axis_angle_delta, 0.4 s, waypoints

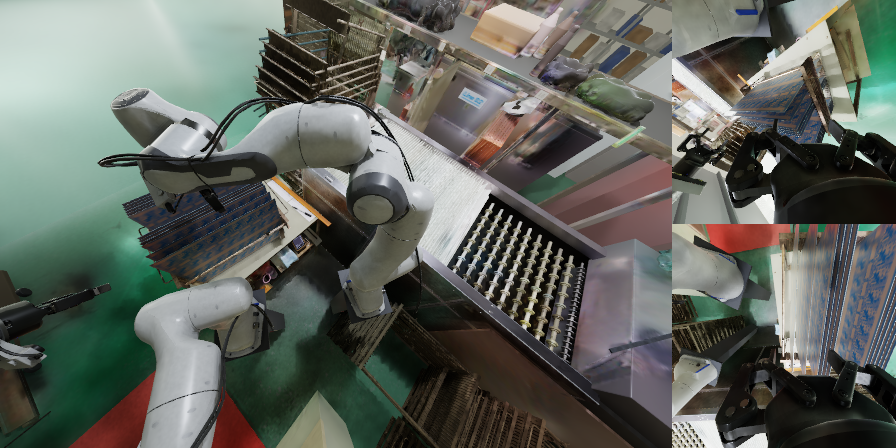R 334 240 518, -1 -3 -100, 91 42 -2, 88. L 135 582 437, 51 -46 -72, 12 87 -47, 87. Camera -105 0 1104, 42 -22 -88, -25 -96 12

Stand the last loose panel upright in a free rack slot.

right position: -0.3 -0.1 0.6; rotation: 0.52 0.80 0.28 1.6; gripper: 8.7
left position: 0.0 0.0 0.0; gripper: 8.8
